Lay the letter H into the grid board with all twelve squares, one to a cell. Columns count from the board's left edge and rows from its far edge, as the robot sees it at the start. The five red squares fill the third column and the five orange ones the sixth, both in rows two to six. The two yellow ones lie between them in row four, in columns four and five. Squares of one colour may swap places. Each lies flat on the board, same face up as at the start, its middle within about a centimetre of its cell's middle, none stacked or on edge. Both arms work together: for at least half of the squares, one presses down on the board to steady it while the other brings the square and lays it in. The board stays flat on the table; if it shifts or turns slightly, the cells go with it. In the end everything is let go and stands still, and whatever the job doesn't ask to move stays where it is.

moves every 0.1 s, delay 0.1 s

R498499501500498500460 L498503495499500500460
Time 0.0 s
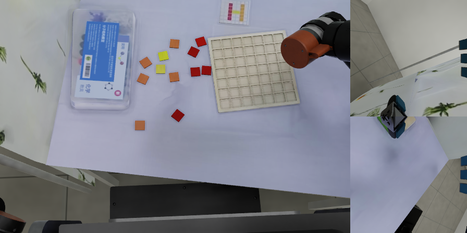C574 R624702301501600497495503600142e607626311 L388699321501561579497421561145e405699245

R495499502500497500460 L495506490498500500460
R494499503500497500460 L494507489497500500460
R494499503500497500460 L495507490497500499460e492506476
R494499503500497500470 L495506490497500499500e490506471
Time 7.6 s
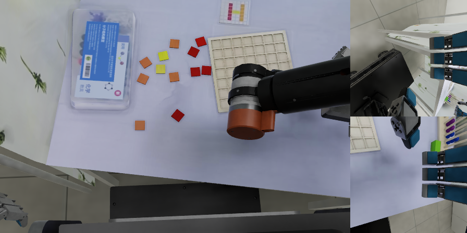C574 R597698317502600500425502566017e582626302 L404725239551586507503490599048e402687178

R498500501 L510499494498502497500
R499499502500498500500 L510497496499502497500
R498499502500497500500 L512495498499502497500
R498500502500497500500 L512495498499502496500
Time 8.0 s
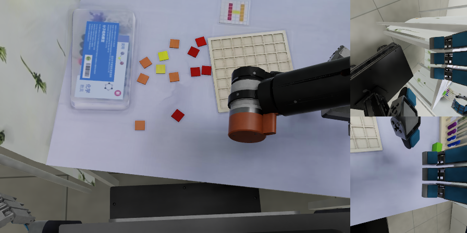C574 R596698317501600499423501564017e582626302 L409723238556583503506492599048e404687178

R498500503500497500500 L512495497499502496500
R498500502500497500500 L513495498499502496500
R498500502 L513496498499502496500
R498500502501498500500 L511496498499502497500
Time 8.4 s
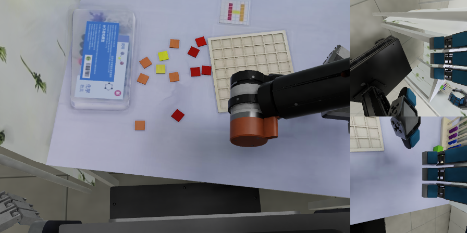C574 R596697318501600499420501561017e582626302 L414721237560580501509493599048e407686178

R498500501501497500500 L510495498499502497500
R498500502500497500500 L512495498499502496500
R498500502500497500500 L513496498500502496500
R498500502500497500500 L512495497500502496500e502495495
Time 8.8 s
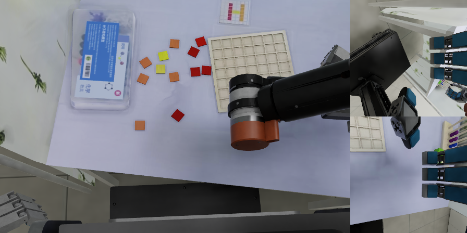C574 R595697319501600500418501557017e582627302 L420719236565576498511493599048e409685177

R498500502 L512495497499502496500e501494493
R498500502500498500500 L512495497499502496500
R499500502500497500500 L511496498499501497500
R499500502500497500500 L511495501499501497500
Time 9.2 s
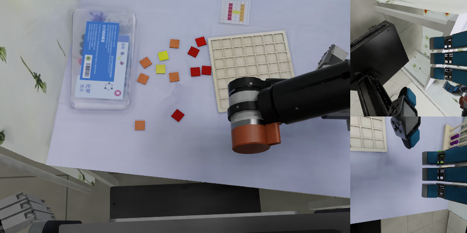C574 R594697320501600500416501554017e582627302 L425717235569572495514493599048e410684176

R498499502500497500500 L511494503499502497500
R499499502 L512495503500502497500
R499500502500498500500 L512494503500502496500e499497496
R498500502500497500500 L512494503500502496500e497496495
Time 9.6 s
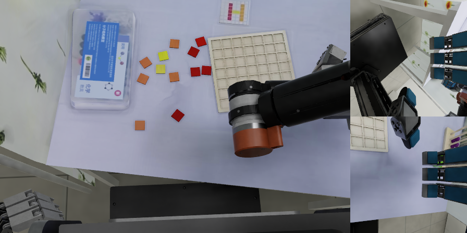C574 R593697320501600500414501550017e582627302 L431714237573568493516493598048e413683176

R498500502500497500500 L512494502500502497500
R499500502500497500500 L511494503500502497500
L507497501
R499499502500499500500 L507496502500501498500
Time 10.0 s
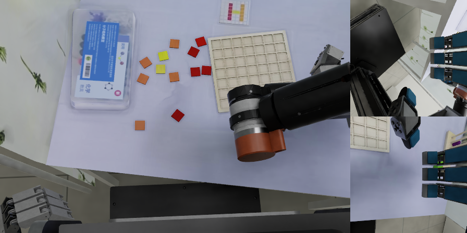C574 R593697321501600500412501547017e582626302 L435712238576565491519492598048e413682175

R499500502500498501500 L511494503499501497500e498496496
R499500502501497501500 L512494503500501496500e497496495
R499499502501497500500 L512494501500502496500
R499500502500497500500 L512495503500502497500
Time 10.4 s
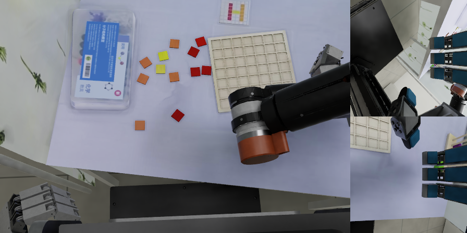C574 R592697322501600500410500543017e583625302 L440710239579560489520492598048e414681175

R499500502 L512494504500502497500
R499499502500498500500 L511494503499502496500
R499500502 L507497502e493498496
R499500502500498500500 L507497504e492498495
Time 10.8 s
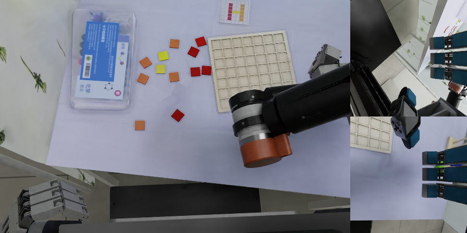C574 R592697323501600500408501540017e583625302 L444708241581557487522491597048e415681175

R499500502 L510495505500502498500
R499500502500498500500 L510496507499502497500
R499500502500497500500e496495498 L510496508499501498500
R499499502500497500500e496494498 L511495507500501498500
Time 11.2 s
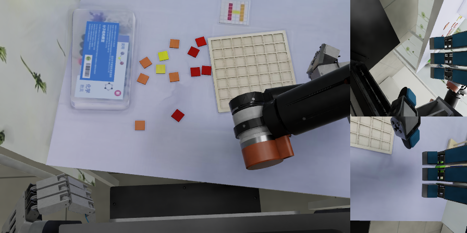C574 R591697323500600500407501538017e583625302 L448706243583554484524491597048e414681175

R499499503501497500500 L511495507499502498500e495501500
R499500502500498500500 L510496508499502498500e492501499
R499499501500498500500 L508497504
R500500502 L508496505500501498500
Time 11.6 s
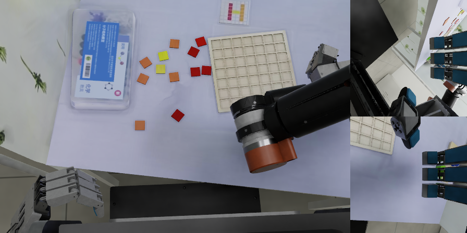C574 R591697324500600500406501534017e582623302 L452704247584551482526492596048e414681176

R500500502500498500500 L510495507499501497500
R499500502500497500500 L510496508499501498500
R499500502500497500500 L510496508499502498500e494502502
R499500502500498500500 L510495507499502498500e492503502
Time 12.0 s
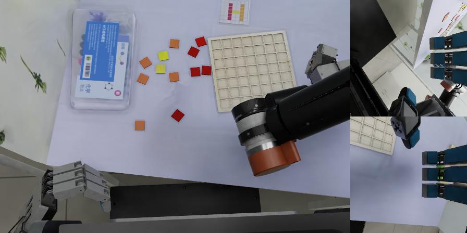C574 R591697325500600500405500530017e582623302 L456703250585548480527492596048e415682177

R500499502500498500500 L511495506500502498500
R500499502500497500500 L511496507500501497500
R499500502e496495498 L507497506
R499500502501498500500e495495497 L507497507500501500500e494502502
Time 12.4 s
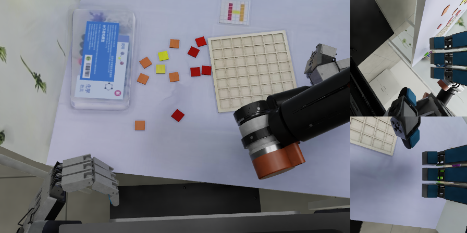C574 R590697325500600499404501527017e582622302 L461701253587545478529491595048e414683179

R499499503501497500500 L509497508e493503502
R500500502500497500500 L510496507500502500500
R500500502 L510496509
R500499502500498500500 L510496509500501500500
